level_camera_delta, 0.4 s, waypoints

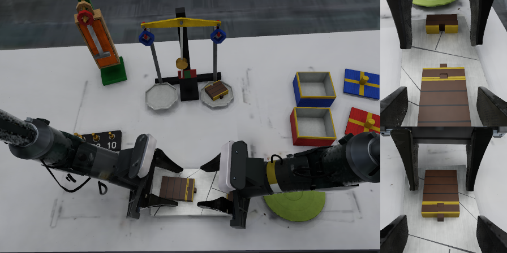R 1 521 180, -81 57 10, 13 0 99, 68. L -71 535 186, 80 58 -10, -12 0 -99, 67. Camera 569, -6 85 52, 100 7 0

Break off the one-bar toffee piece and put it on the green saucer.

R498502499500499500499 L500500500500500500501
